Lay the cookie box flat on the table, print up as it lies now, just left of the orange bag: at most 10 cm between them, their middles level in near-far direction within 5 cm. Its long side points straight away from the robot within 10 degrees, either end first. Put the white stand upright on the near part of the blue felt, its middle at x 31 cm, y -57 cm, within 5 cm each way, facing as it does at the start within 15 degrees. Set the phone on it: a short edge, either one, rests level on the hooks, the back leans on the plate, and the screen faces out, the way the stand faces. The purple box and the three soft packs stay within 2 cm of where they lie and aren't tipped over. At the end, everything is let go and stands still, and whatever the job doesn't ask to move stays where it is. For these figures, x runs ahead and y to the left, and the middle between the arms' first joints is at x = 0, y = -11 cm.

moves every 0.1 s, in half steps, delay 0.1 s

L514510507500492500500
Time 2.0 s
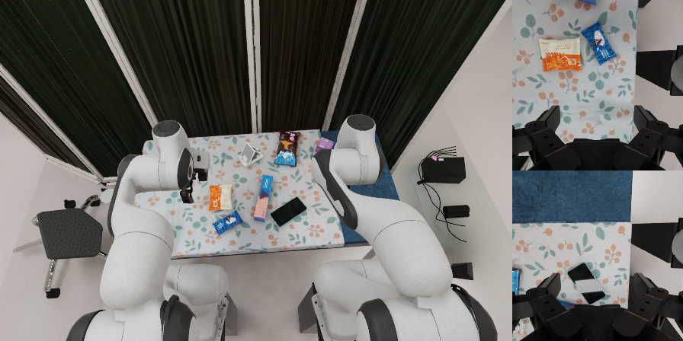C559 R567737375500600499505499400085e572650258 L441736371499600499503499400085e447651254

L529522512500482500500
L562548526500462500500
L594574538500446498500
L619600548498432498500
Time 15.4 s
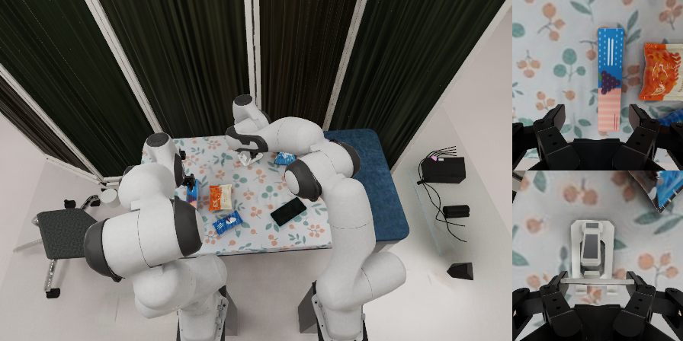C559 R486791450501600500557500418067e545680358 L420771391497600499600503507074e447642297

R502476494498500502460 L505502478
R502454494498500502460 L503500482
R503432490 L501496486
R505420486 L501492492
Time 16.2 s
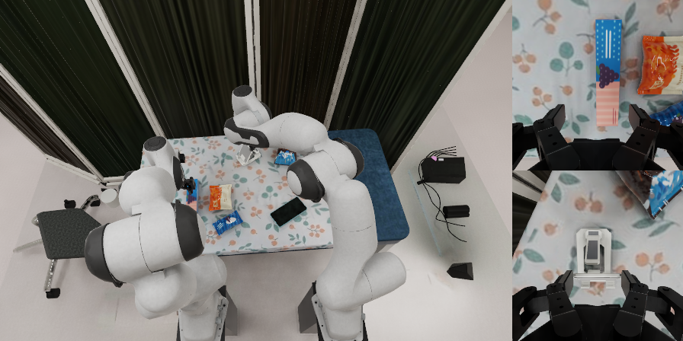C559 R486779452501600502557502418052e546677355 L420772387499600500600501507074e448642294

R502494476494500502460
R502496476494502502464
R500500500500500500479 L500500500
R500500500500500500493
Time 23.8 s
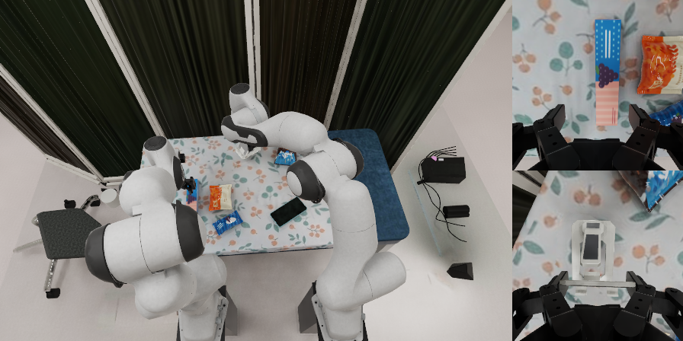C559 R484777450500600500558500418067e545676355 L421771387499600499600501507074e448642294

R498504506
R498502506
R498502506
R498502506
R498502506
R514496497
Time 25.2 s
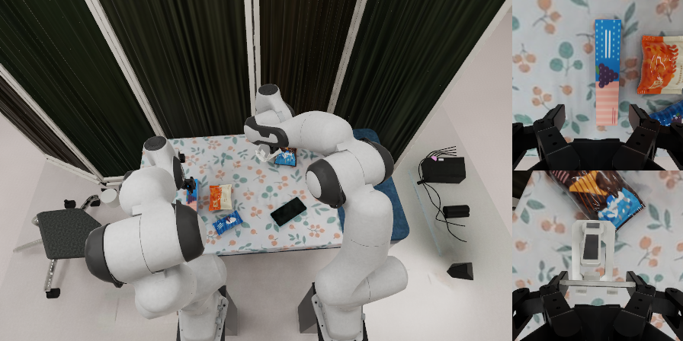C559 R511772441499600500560500420067e557660342 L421772387499600499600501507074e448642294

R670492383502496498490
R670492387502496498490
R670490391502496498490
R667488395504496498490
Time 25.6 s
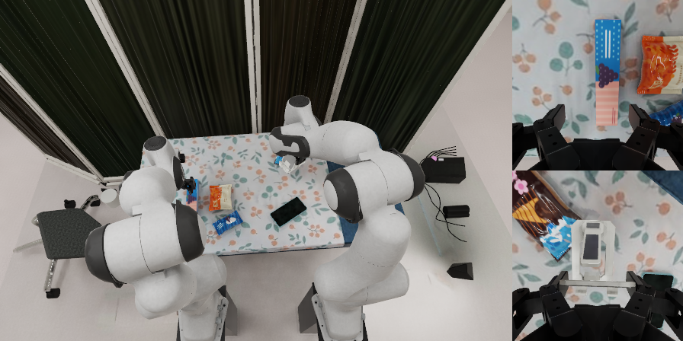C559 R537772426500600499562500421067e565650328 L421772387499600499600501507074e448642294

R665488397504496498490
R661486398504496498490
R659486398504496498490
R657486400504494500490
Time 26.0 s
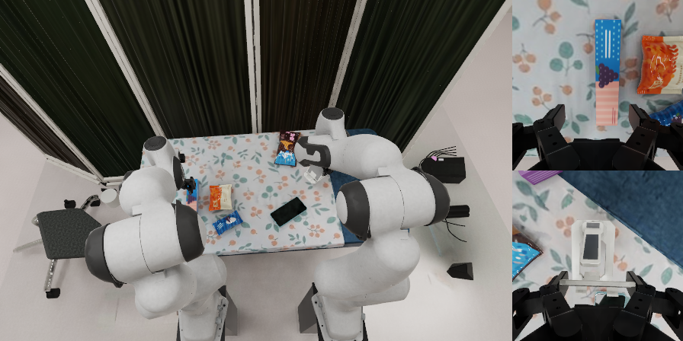C559 R563772413500600500563499423067e569645314 L421772387499600499600501507074e448642294

R657486402504494500490
R657488404504496500490
R654488406504496500490
R652494410504496498490
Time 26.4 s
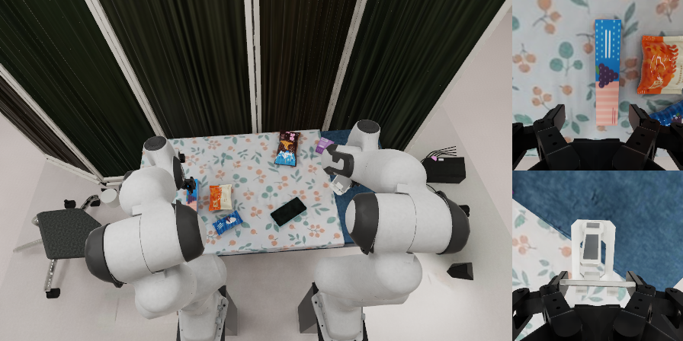C559 R589772399500600500565500424067e573643303 L421772387499600499600501507074e448642294

R648498414504494498490
R629526424502494496490
R614550435500494494490
R579580455500494494490
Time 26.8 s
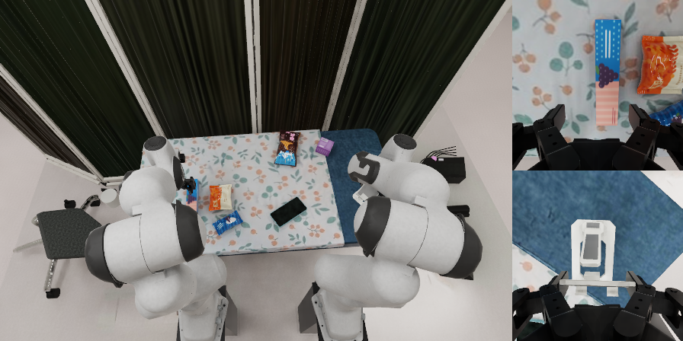C559 R611773387498600502565503424067e575642298 L421772387499600499600501507074e448642294

R552602471498494494490
R529600488496494494490
R516590499494496496490
R510568507494496498490
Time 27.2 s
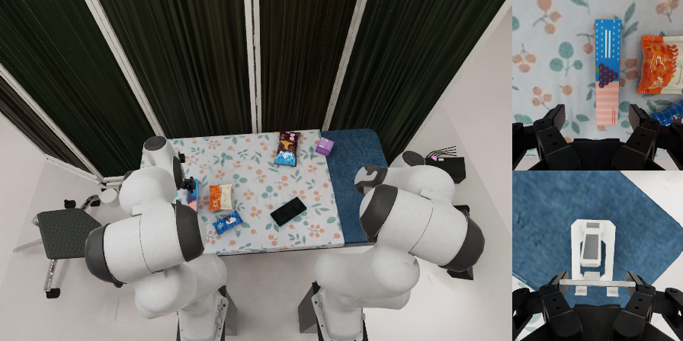C559 R619785381500600504567503425067e579643304 L421772387499600499600501507074e448642294

R507550511
R505530514
R503516516
R503508518
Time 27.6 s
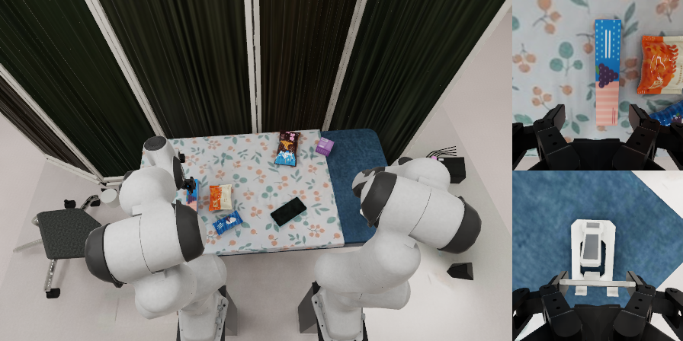C559 R619792379500600502567501426067e581645311 L421772387499600499600501507074e448642294

R503504518
R501504518
R501506516
R501506514
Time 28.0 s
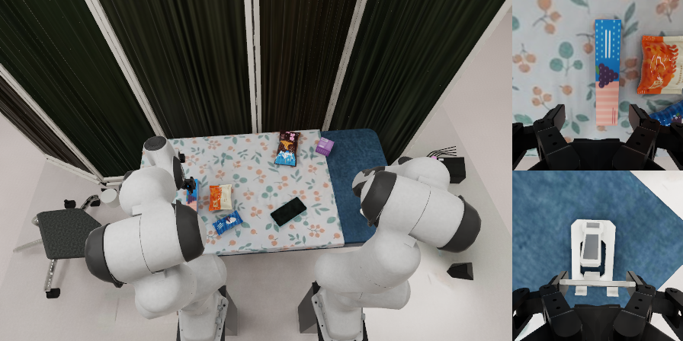C559 R620792380501600502567501426067e581645312 L421772387499600499600501507074e448642294

R501508508
R502506504
R502504500
hold
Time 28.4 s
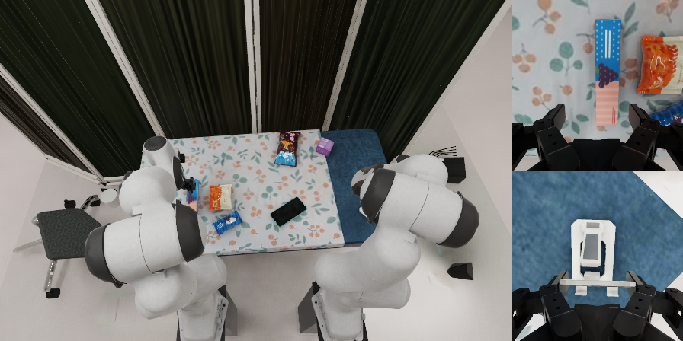C559 R619793382501600502568501427067e581645314 L421772387499600499600501507074e448642294

R502498496
R500496498
R500496498
R498496498
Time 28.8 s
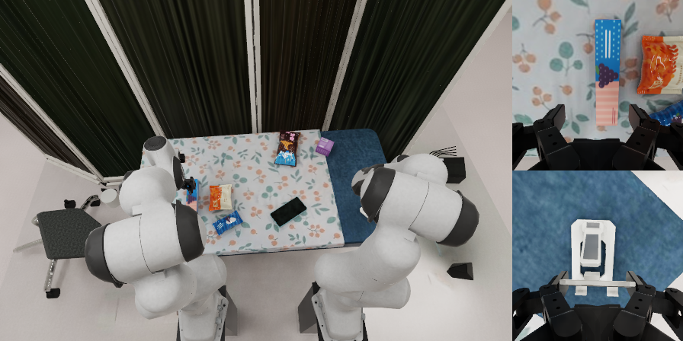C559 R620793382501600501568500426067e582646314 L421772387499600499600501507074e448642294

R498496498
R498496498
R498496498
R498496498
R498496498500500500518
R498496498500500500518
R498478498500500500518
R498458498500500500513
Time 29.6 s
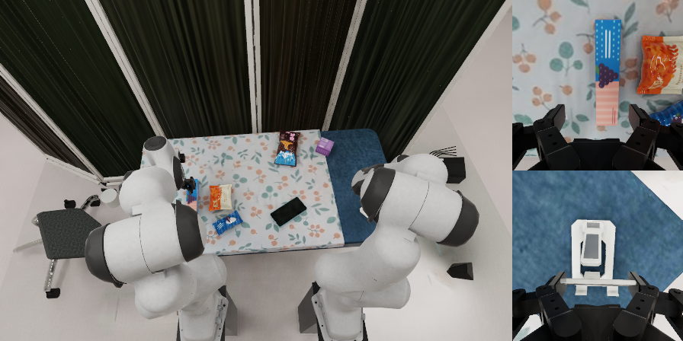C559 R620793382501600501568500426078e581645314 L421772387499600499600501507074e448642294

R490428497502510498500
R480404497504520496500
R458418495507544488500
R436442492509566483500
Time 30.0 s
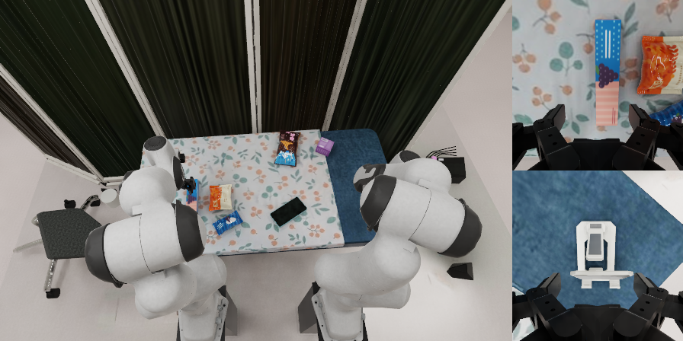C559 R619785383501600502564502423085e579644308 L421772387499600499600501507074e448642294

R419472485507578478500
R413492478508584476500
R419500479506588474500
R427500483506590472500
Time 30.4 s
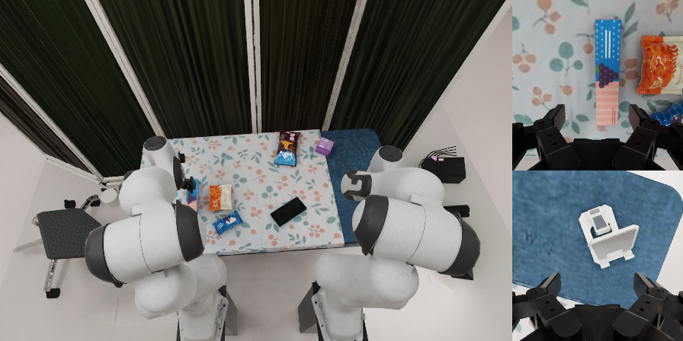C559 R607780384510599503531500405085e574642298 L421772387499600499600501507074e448642294

R431496485504590472500
R435494486500590472500
R437490488496590470500
R442488494494588470500
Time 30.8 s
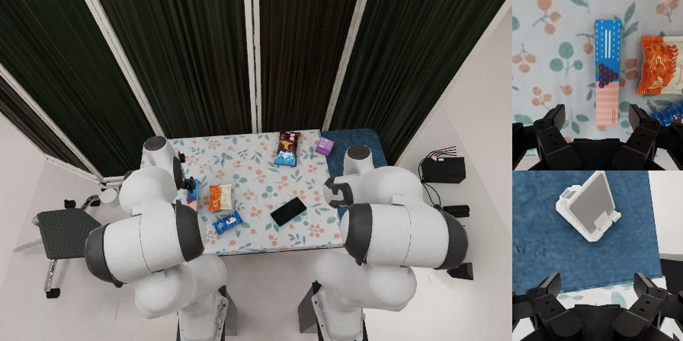C559 R593781382521598496486499401085e568642298 L421772387499600499600501507074e448642294

R444488500492588469500
R440494504490588471500
R431506508485590477500
R419518509483592483500
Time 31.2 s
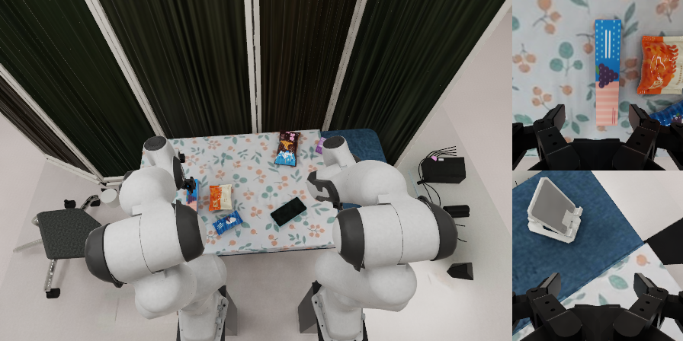C559 R584777380530593481445501417085e565643300 L421772387499600499600501507074e448642294

R413528512481592487500
R411532512479592489500
R411534512477592490500
R411534512475592490500
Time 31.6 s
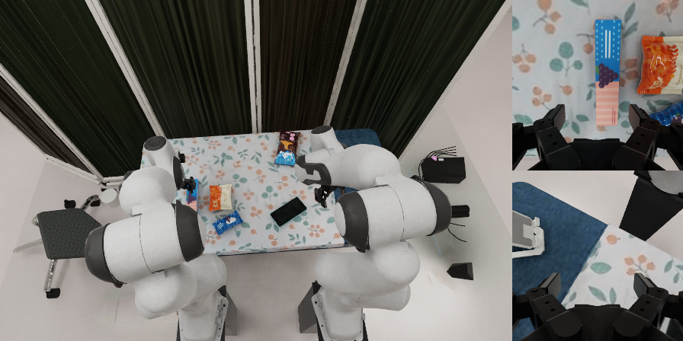C559 R572777379523589461414500449085e568644311 L421772387499600499600501507074e448642294

R411534512472592492500
R411532512472592494500
R413532510472592496500
R415530510472592498500
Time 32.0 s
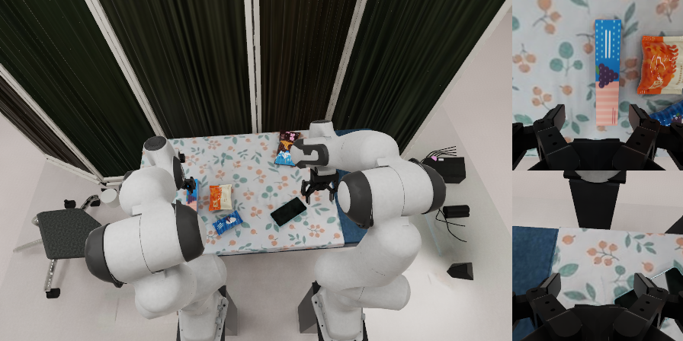C559 R558780379502583445400498493085e572648324 L421772387499600499600501507074e448642294

R417528509472590500500
R419526509472590502500
R419524507472590504500
R421526509472590504500
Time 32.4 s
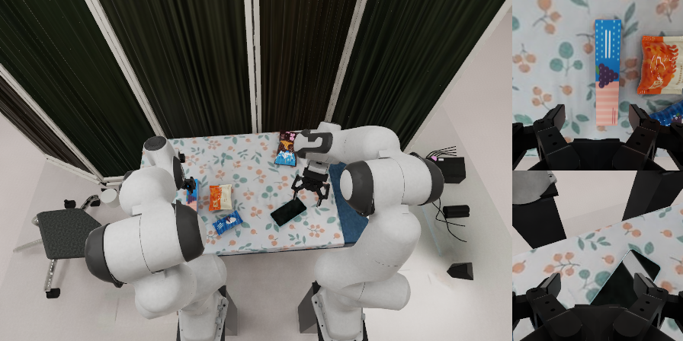C559 R544783380473576440407496538085e575651331 L421772387499600499600501507074e448642294

R425530507476588506500
R428536503477586509500e501508512
R450560497482566505500e500516528
R472584492484546499500
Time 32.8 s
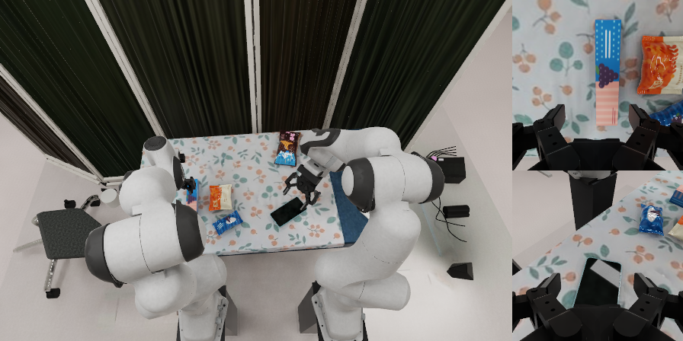C559 R531785382443566451432495573085e576653334 L421772387499600499600501507074e448642294

R486590493488524495500
R492586495490514495500
R494574500492508497500
R498562502494504500500e493534550
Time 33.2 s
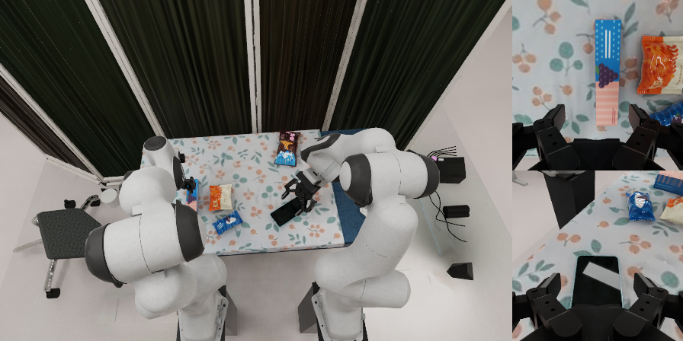C559 R529794380437565457443499582085e576655338 L421772387499600499600501507074e448642294

R498544506e492526538
R497530508
R495520508
R496514506
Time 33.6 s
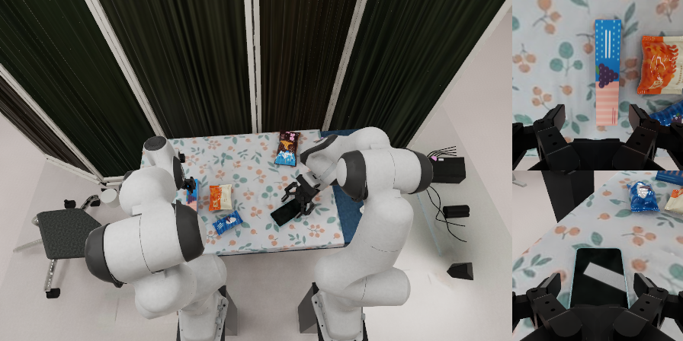C559 R529799380437564457443499582085e575658342 L421772387499600499600501507074e448642294

R498514504
R500514504
R500514502
R500512502
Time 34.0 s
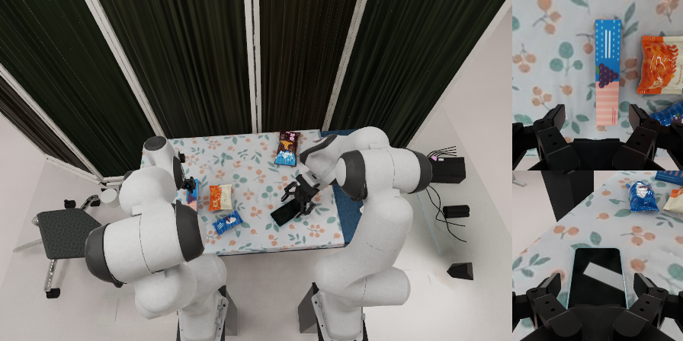C559 R529799380437564457443500582085e575658343 L421772387499600499600501507074e448642294

R500510502
R500504502
hold
hold
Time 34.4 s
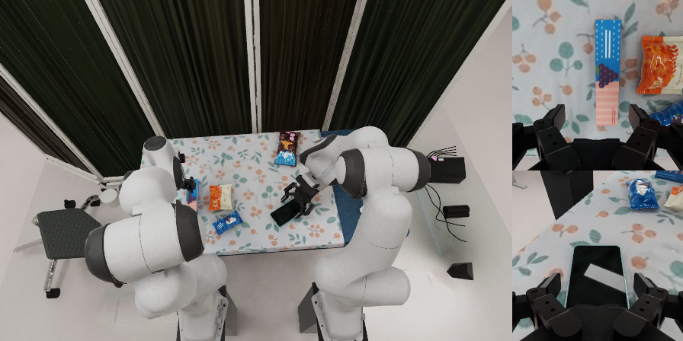C559 R529801381436563456444500583085e575660344 L421772387499600499600501507074e448642294

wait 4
R500496498
R500496498
R500496498
R498502496
R496506496
R496510496
R494514496
R494518494e483508511
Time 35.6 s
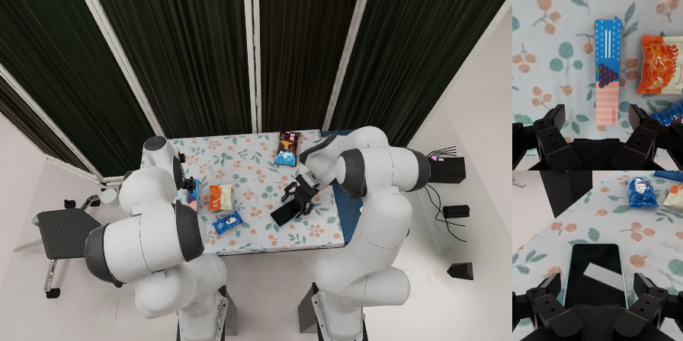C559 R529802381436564457444500583085e575660345 L421772387499600499600501507074e448642294

R494522494e481510513
R494526494
R496526494
R496524494
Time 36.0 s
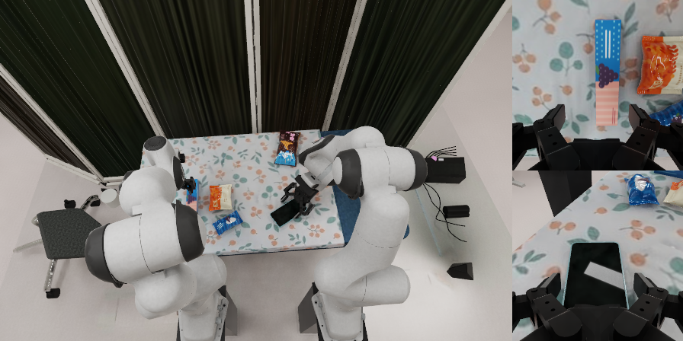C559 R528803381437565457444501583085e573660345 L421772387499600499600501507074e448642294

R498520498
R500518498
R500516500
R498514500
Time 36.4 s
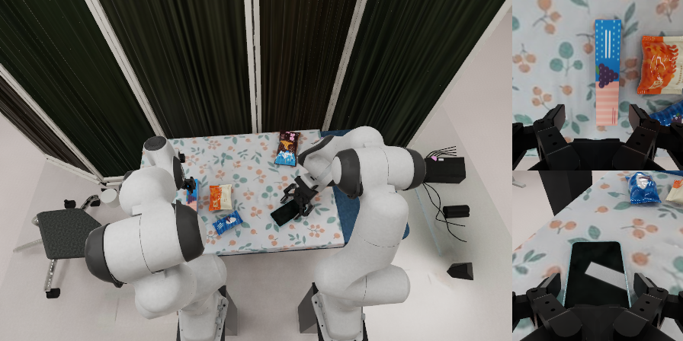C559 R528804380437564457445502583085e573661346 L421772387499600499600501507074e448642294

R498514500
R498510500
R498506504
R498502504
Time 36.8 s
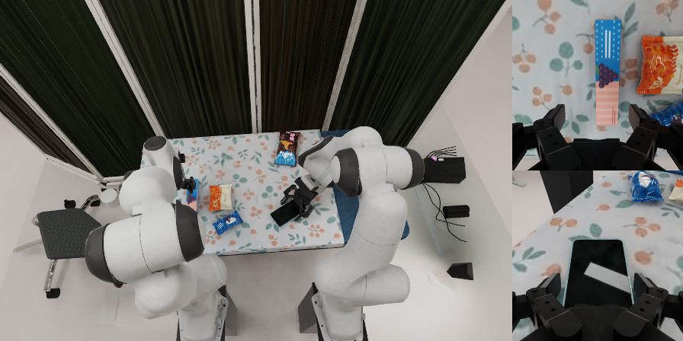C559 R528805380437564456444501583085e573662347 L421772387499600499600501507074e448642294

R500498504
hold
hold
hold
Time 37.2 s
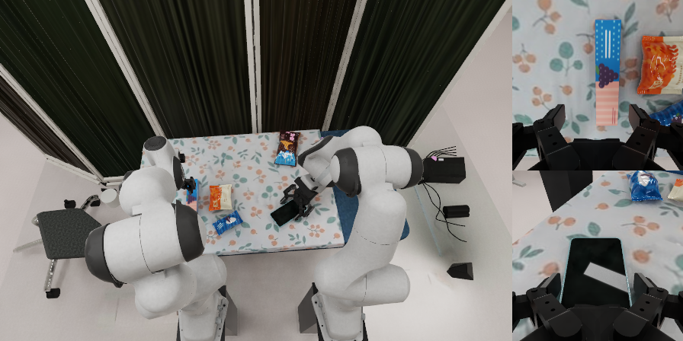C559 R528806381436564457444500583085e573662347 L421772387499600499600501507074e448642294

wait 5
R500498498500500500460
R500498498500500500460
R500498498500500500460
R500498498500500500460
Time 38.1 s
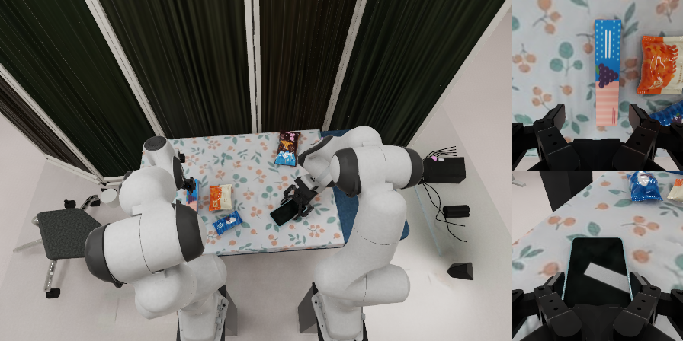C559 R528806381436564457444500583075e573662347 L421772387499600499600501507074e448642294

R500498498500500500460
R500498498500500500460
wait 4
R500478498
R502458498
R528428498507498490490
